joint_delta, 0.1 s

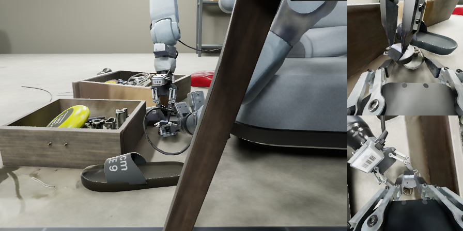R joints -1 84 -98 86 74 -31 12, 241 133 66, -2 34 -94, 100 -8 -5, 30. L joints 86 -68 -17 -61 1 -37 35, 227 114 15, 52 -74 -42, -82 -58 0, 76. Camera 95 1050 373, 12 -95 -30, -99 -12 0

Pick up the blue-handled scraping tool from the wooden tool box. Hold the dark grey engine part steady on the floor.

R503491496506497503501497 L500500500500500500500460
